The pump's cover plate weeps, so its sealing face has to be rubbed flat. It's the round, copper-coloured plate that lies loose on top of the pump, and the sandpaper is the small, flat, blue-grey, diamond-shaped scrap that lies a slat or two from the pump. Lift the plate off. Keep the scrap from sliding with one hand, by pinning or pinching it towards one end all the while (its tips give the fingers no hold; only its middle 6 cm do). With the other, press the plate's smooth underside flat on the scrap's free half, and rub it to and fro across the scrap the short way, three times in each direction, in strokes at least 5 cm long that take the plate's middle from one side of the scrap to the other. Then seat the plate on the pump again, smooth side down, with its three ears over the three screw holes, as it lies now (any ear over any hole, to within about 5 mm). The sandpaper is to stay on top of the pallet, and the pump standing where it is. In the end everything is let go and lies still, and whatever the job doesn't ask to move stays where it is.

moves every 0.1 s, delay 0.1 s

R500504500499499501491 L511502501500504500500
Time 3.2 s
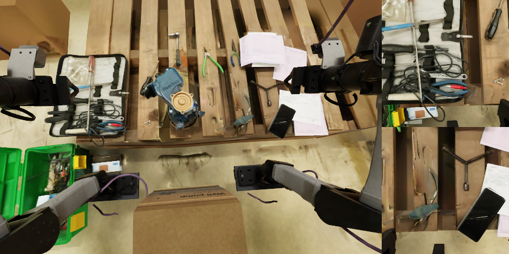C576 R589609311497589545600499508090 L415608299499588547600499504090

R499507500499499501491 L521504503500509499500
R498517500497497503486 L533506504501516499500
R496524500495496505490 L539506505502520498500
R495528501493493507485 L541504506504524497500
R494528502493492508490 L540501506505525496500
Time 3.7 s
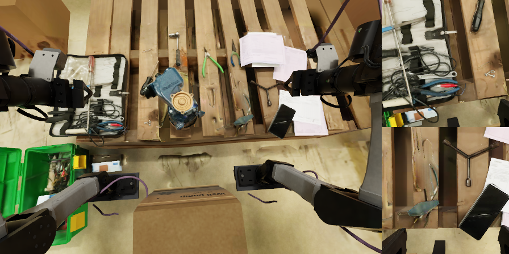C576 R589614310495591541600501509070 L424611300506590544599499488090

R494528503493491509486 L538500506505526496500
R493527502492490510490 L538500506505527496500
R492524502492490511486 L538501506505528496500
R492524501492489511490 L537504506504528495500
R491524499492489511486 L536505506503529495500
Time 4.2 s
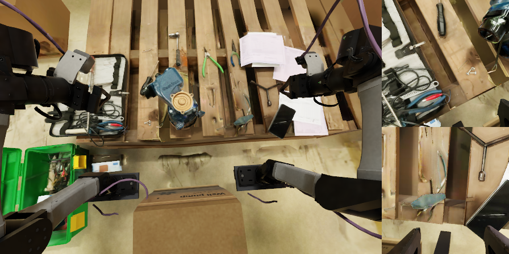C576 R589625312484594530598511516048 L437612301522588543591497458090

R491523497491489511490 L536504506503529495500
R491523497491490512486 L536503505503529495500
R491523495490490512490 L536501504504529495500
R490522493490490513486 L535499504504529494500
R490521493489490513490 L535497505505530494500
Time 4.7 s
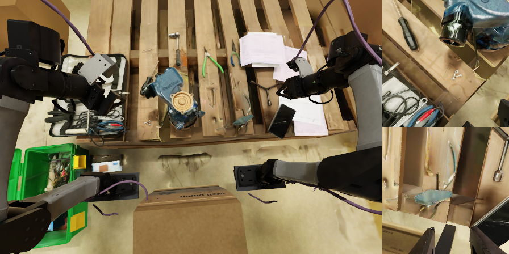C576 R589635313473595518594522524025 L449617303537587532572495430090

R489521492489490513486 L536495505505530494500
R489521492488490513491 L536494503505530494500
R489519492489491513486 L536494501504530493500
R490518492489491513491 L535495499503529493500
R491517492489491513500 L535497498502529493500
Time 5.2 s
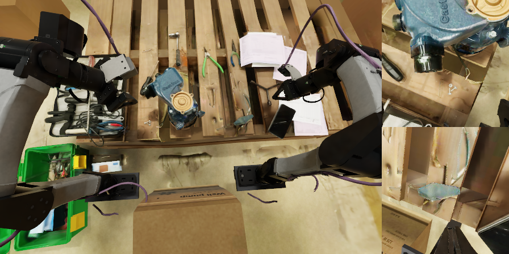C576 R588645313462593502588536530000 L460618306549585519543496410090

R490517493489491513500 L536497497501529494500
R490516494490491513500 L537497497501529494500
R490516493490492513500 L537497496501529493500
R490518493489492513500 L537498495500529493500
R489520493489492514500 L538499495500529493500
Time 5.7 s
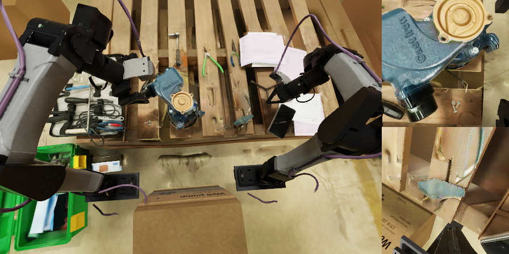C576 R587656313454588486581548534000 L473620308555583503510497401090

R489520492489493513500 L538499495499527494500
R488517491491495512500 L535499493499524494500
R488512492493496510500 L530498491498520494500
R489505494495497509500 L520496490497513495500
R489503494496498507500 L517495491496510495500
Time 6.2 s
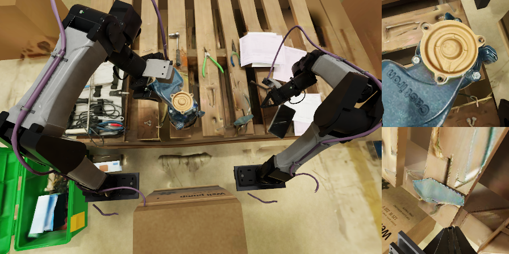C576 R586666312448582475574558535000 L485623310556582489480500402090

R489501493496499506500 L515496492496508496500
R489500493496500506500 L516496494496508496500
R488500492496500506500 L516498493496507496500
R488500491495500506500 L515497493495506496500
R488500491495500506500 L514497492495506496500
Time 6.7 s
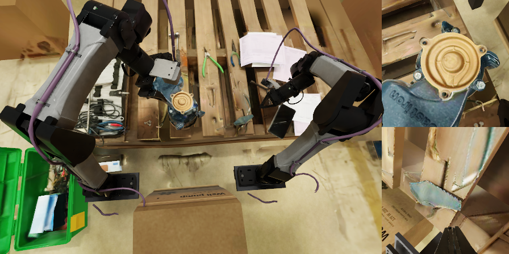C576 R585667312448582475573558536000 L490623310555582484471501404090

R488500491495500506500 L514496493495506496500
R488500490495500506500 L512497492495505496500
R488499490494500506500 L509496492495503496500
R489498491494500506500 L506496491495502496500
R489497491495500506500 L505495492495501496500
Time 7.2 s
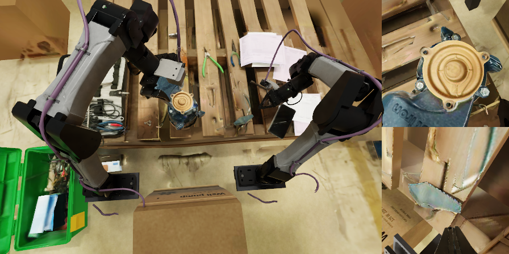C576 R585668312448582475573558536000 L493623311554582482466502406090

R489497491495500506500 L505496492495501496500
R489497491495500506500 L505496492495501496500
R491497491495500505500 L504496493496501497500
R493497492495500504500 L503498495497501498500
R496497494496500502500 L502499497
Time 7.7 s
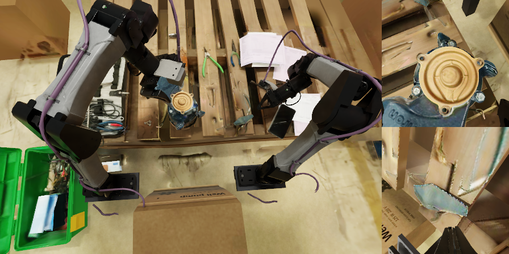C576 R583668311445579473571561535000 L494622309557580479466500406090

R498497496
R499498498
hold
hold
hold
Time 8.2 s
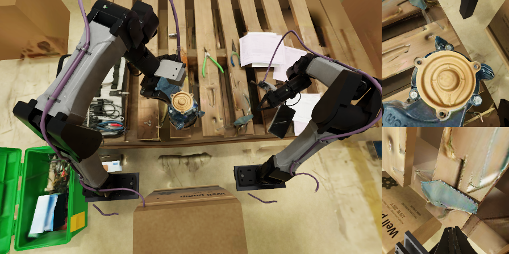C576 R582667309444577471570563533000 L494622308557579478465499406090

hold
R496506496 L505507497500503501500
R491511491 L511514493500507501500
R488516489 L515520490500509501500
R489514494504501499500 L515522491500509501500
R493510501506502498500 L510520494501507500500
R496508506507503498500 L505519498501504500500
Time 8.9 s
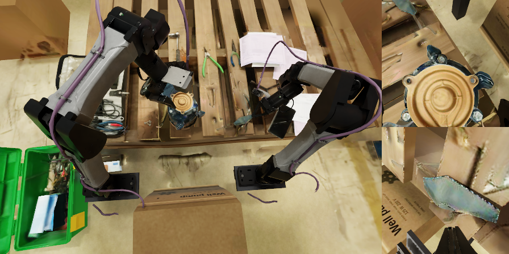C576 R577673303443574465568567530000 L499626305555579472457498410090

R498507509507503498500 L501518500
R499507509507503498500 L500515501
R499507508506502498500 L501512501
R499506508506502498500 L501509501
R499507508505502498500 L501508500
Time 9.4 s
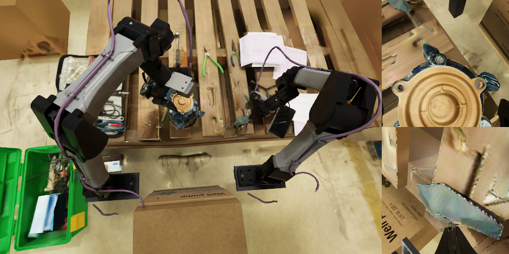C576 R576676302443575467568566531000 L500632304554579470454497411090

R499508507504502498500 L500508500
R500507507504502498500 L499507499
R500505506503502498500 L499503499
R501504506503502499500
R501503505503502499500 L499498499
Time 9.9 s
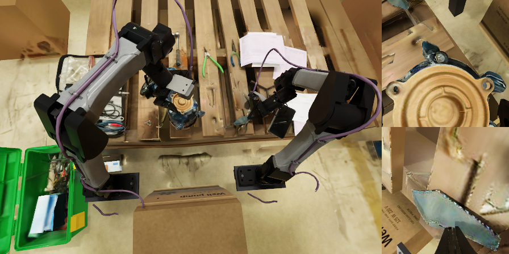C576 R575678303444576469569564533000 L501635305554579470454497411090

R501502505502502499500 L499498499
R501502504502502499500 L498498499
R501501505 L498497498
R501500504 L499496499
R501500502 L499495499
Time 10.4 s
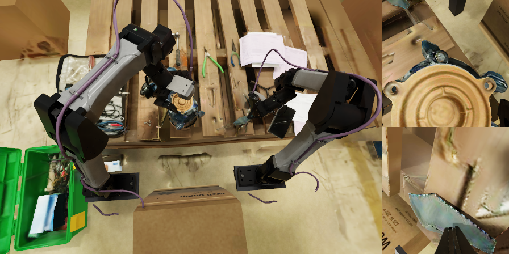C576 R575679303444577470570564533000 L501636304554579470454497411090

L499495500
L499498500
hold
hold
hold
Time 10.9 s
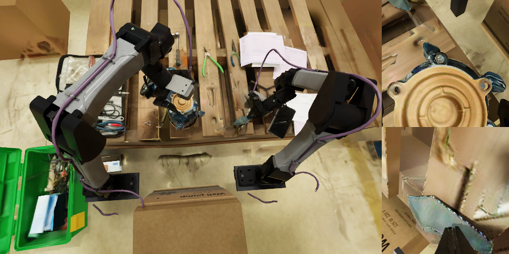C576 R575679304444577471570563533000 L500634304554579471454499411090

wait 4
R501502500 L500502500
R502506500 L500504500
R503506500 L500504500
R503508501 L500503501500500501491
R504510501 L500501501501500500491
R505511500 L500501501501500500495
R506513500 L500501501501500500474
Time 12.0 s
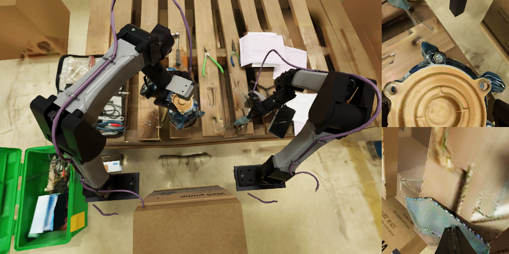C576 R576680304444578472570563534000 L500635304554579471454498411082

R507515500 L500500501501500500474
R506514499 L500499500500500500485
R505511499 L500499500500500500485
R505511499 L500499500500500500485
R505511499
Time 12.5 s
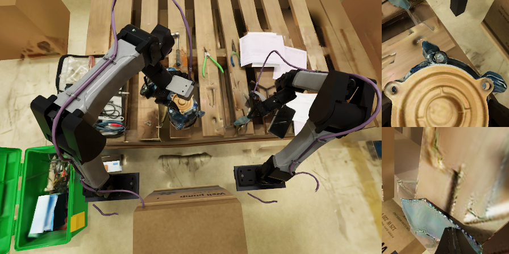C576 R576681304443577473570563533000 L500636304554579471454499411072

R505511499
R505511499
R504511499
R504511499500498497500
R505511499500498497500
R505511499500498497500
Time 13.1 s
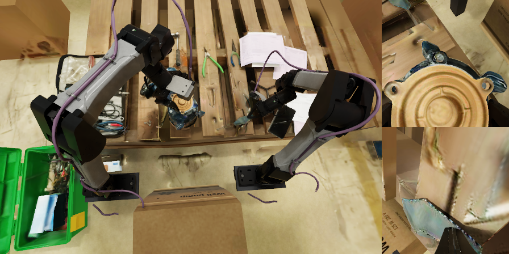C576 R576681304441576473569565532000 L500636304554579471454499411072

R504511499500498497500
R504510500500498497500
R504510500500498497500
R504510500500498497500
R504510500500498497500
R504510500500498497500
R504510500500498497500
R504510500500498497500 L500496500
R504510500500498497500 L500492500
R504510500500498497500 L500484500
R504510500500498497500 L500476500
R504510500500498497500 L500476500500500499486
R504510500501498497500 L500488497498500499487
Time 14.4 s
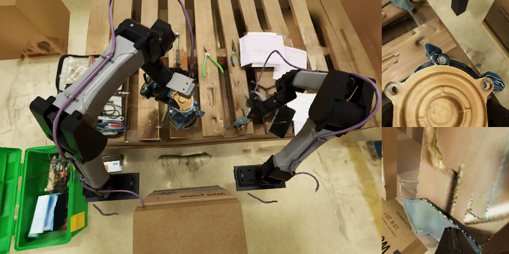C576 R576681304440575472569566531000 L501631305554580473454501411069

R504510500501498497500 L499501497497500500487
R504510500501498497500 L500500500500500500487
R504510500501498497500 L500500500500500500490
R504510500501498497500
R504510500501498497500
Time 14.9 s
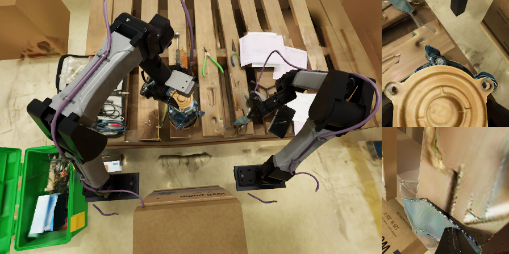C576 R576681304440575472569566531000 L500629304553580473454500411069

R504510500501498497500 L501499501
R504510500501498497500 L502499502
R504510500501498497500 L502499502
R504510500501498497500 L508493502
R504510500501498497500 L514488502
R504510500501498497500 L528489502500495499490
R504510500501498497500 L539500500497491500490
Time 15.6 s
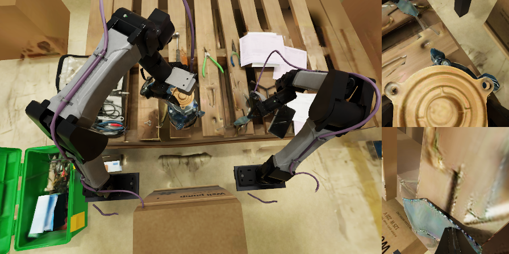C576 R576681304440575472569566531000 L502624305554580476455504411069

R504510500501498497500 L543509501495488501490
R504510500501498497500 L546514507496483501490
R504510500501498497500 L547516513498479501490
R504510500501498497500 L541516515500479500490
R504510500501498497500 L542521514499477500490
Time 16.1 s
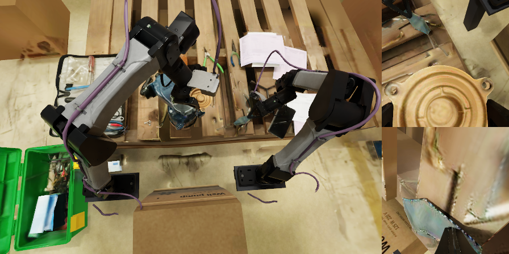C576 R576681304440575472569566531000 L517624303557580480468500405069

R504510500501498497500 L543523515500475500490
R504510500501498497500 L535516516502479499490
R504510500501498497500 L538515516503478498490
R504510500500498497500 L539517517504475497490
R504510500501498497500 L532516516504479498490
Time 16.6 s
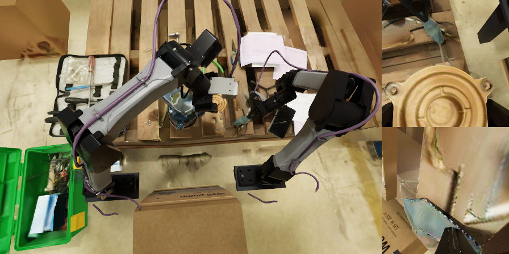C576 R576681304440575472569566531000 L530631303557581491491496401069

R504510500501498497500 L534519515504478497490
R504510500501498497500 L537520517505476496490
R504510500501498497500 L532521518505479497490
R504510500501498497500 L534526517504479497490
R504510500501498497500 L536531518504478497490
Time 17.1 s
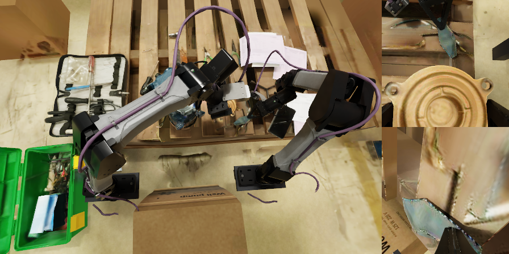C576 R576681304440575472568566531000 L541638303557582505514497401069

R504510500501498497500 L533534518504478498490
R504510500501498497500 L533540515504480498490
R504510500501498497500 L532541515504482498490
R504510500501498497500 L532542516505483497490
R504510500501498497500 L526533516505487497490
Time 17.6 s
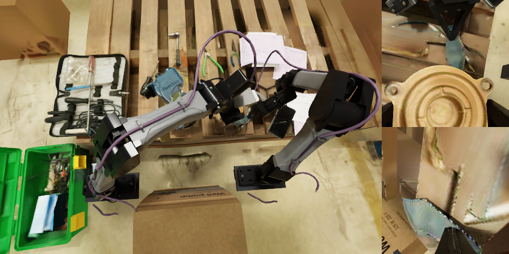C576 R576681304440575472568566531000 L551650303553583516533497406069

R504510500501498497500 L524532515506490496490
R504510500500498497500 L524530515506493495490
R504510500500498497500 L524531514506495495490
R504510500501498497500 L522533511506497496490
R504510500501498497500 L518525510505497497490
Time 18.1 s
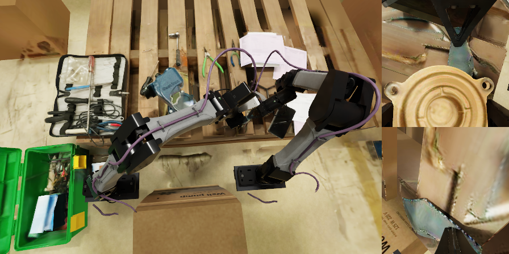C576 R576681304440575472568566531000 L557663304551583520540497409069

R504510500501498497500 L516519510506498496490
R504510500501498497500 L514514511506498495490
R504510500501498497500 L513514512506498495490
R504510500501498497500 L511516510506498496490
R504510500501498496500 L509519509505498497490
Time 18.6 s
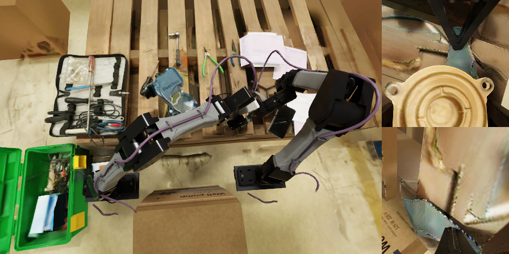C576 R576681304440575472568566531000 L559668305553582521540497409069

R504510500501498497500 L508521508505498498490
R504510500501498497500 L508521507504498498490
R504510500501498497500 L507520507504498498490
R504510500501498497500 L507518506504498498490
R504510500501498496500 L506515507505498498490
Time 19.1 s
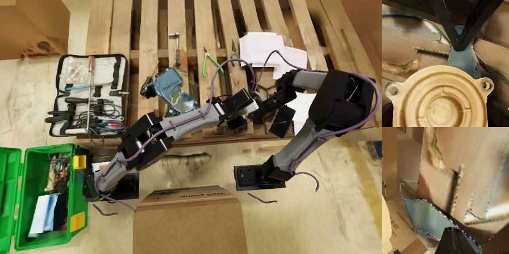C576 R576681304440575472568566531000 L560672305553582521540497409069

R504510500501498497500 L506513507505498498490
R504510500501498497500 L506511507505498498490
R504510500501498496500 L506511507504498498490
R504510500501498497500 L505511506504498498490
R504510500501498497500 L504510506504498499490
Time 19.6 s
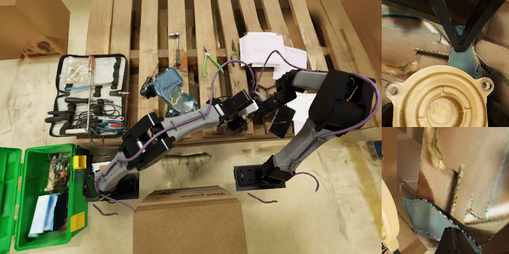C576 R576681304440575472568566531000 L561674305553582522541498409069

R504510500501498496500 L504505504503498499490
R504510500501498497500 L505498504502499498490
R504510500501498497500 L504494503502500497490
R504510500501498496500 L503494503
R504510500501498496500 L501496502
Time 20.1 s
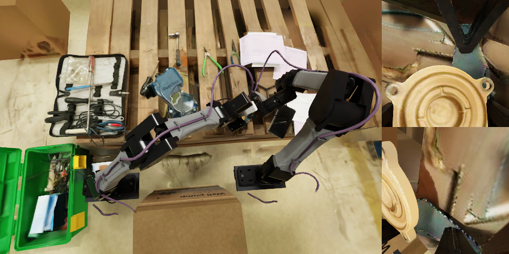C576 R576681304440575472568566531000 L562676306553581525542500409069

R504510500501498497500 L499497501
R504510500501498497500 L499498500
R504510500501498497500 L499498500
R504510500501498497500 L499498500
R504510500501498497500 L499498500
R504510500501498496500 L499498499
R504510500501498496500 L499498499
R504510500501498497500 L500497500
R504510500501498497500 L500496501
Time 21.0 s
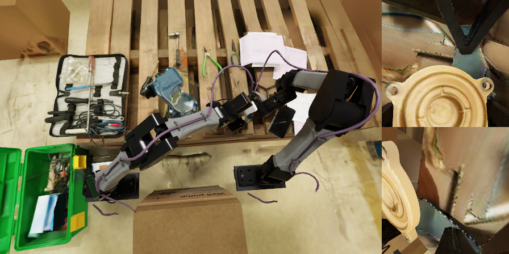C576 R576681304440575472568566531000 L562677306554581525542500409069

R504510500501498496500 L501495501
R504510500501498496500 L501495500
R504510500501498497500 L504500503500497500490
R504510500501498497500 L508504505500494501490
R504510500501498496500 L506509504500495502490
R504510500501498496500 L503516502499496503490
R504510500501498497500 L501525490497500504490
R504510500501498497500 L503527480496503505490
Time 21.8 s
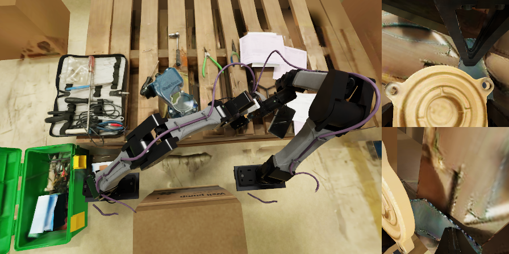C576 R576681304440575472568566531000 L563675308554580528545501411069

R504510500501498496500 L508524473496504504490
R504510500501498496500 L509521470496505504490
R504510500501498497500 L506521476497503504490
R504510500501498496500 L504520481497502504490
R504510500501498496500 L502520485497501504490
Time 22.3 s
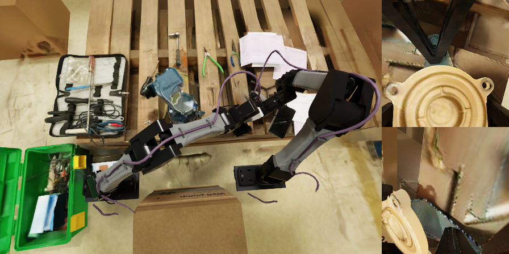C576 R576681304440575472568566531000 L567676299554580524539501408069

R504510500501498497500 L502520486497501503490
R505510500501498496500 L502519487497501503490
R504510500501498496500 L501519489497501503490
R504510500501498496500 L501518490498501503490
R504510500501498497500 L501518490498501503490
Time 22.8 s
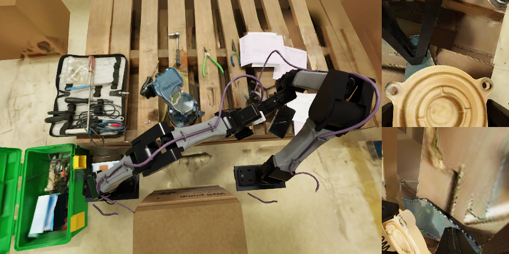C576 R576681304440575472568566531000 L569676296554581523537501407069

R504510500501498496500 L502517489498501503490
R504510500501498496500 L503517489498501503490
R504510500501498496500 L502517491498500503490
R505510500501498496500 L500517494498500503490
R504510500501498497500 L499516497498499502490
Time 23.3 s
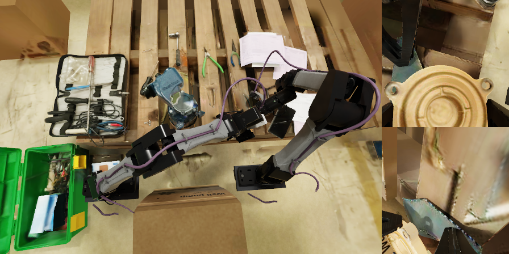C576 R576681304440575472568566531000 L570676293555581522536501407069

R504510500501498497500 L499517498498499502490
R504510500501498496500 L499517498498499503490
R504510500501498496500 L499517498498499503490
R504510500501498496500 L499515498
R505510500501498496500 L500508498
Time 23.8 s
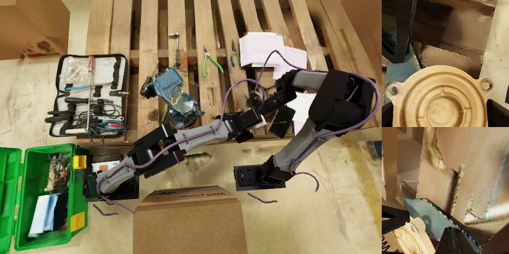C576 R576681304440575472568566531000 L569679293554582521536500407069

R504510500501498497500 L501502499
R504510500501498497500 L501502499
R504510500501498497500 L500502499
R504510500501498497500 L499502499
R504510500501498496500 L499502499
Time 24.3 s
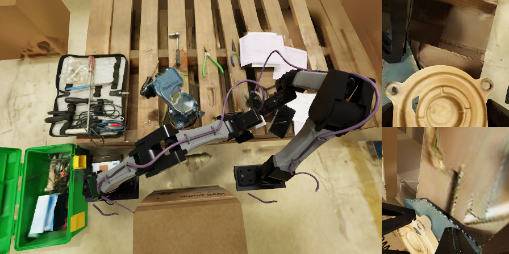C576 R576681304440575472568566531000 L570680293553582521536500407069

R504510500501498496500 L499502499
R504510500501498497500 L499502499
R505510500501498497500 L499502499
R505510500501498496500 L499502499
R504510500501498497500 L499502499
R504510500501498497500 L495504505500498501490
R505510500501498497500 L492506510500496502490
R504510500501498497500 L487507519500495502490
R504510500501498497500 L483507528500493502490
R504510500501498496500 L479507535500492502490
